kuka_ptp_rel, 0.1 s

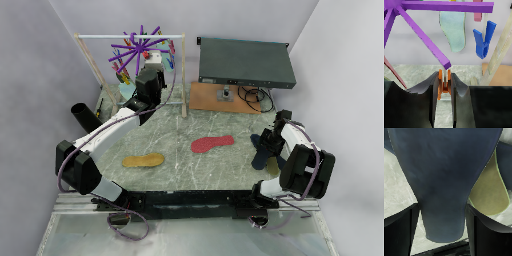R joints -19 84 50 -47 3 14, 223 -382 57, 14 -10 -98, -55 -83 0, 58. L joints -31 89 77 10 -33 0, 462 134 350, 100 3 -3, 3 -100 -1, 14. Camera -123 6 856, 52 -3 -85, -2 -100 2

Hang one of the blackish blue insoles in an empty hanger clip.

R: PTP_REL {A1 2.96, A2 -1.99, A3 -0.62, A4 0.43, A5 -0.28, A6 1.29}
R: GRIP(17.4)
L: PTP_REL {A1 1.99, A2 -1.73, A3 -1.12, A4 -0.76, A5 4.84, A6 -0.24}
L: GRIP(0.0)
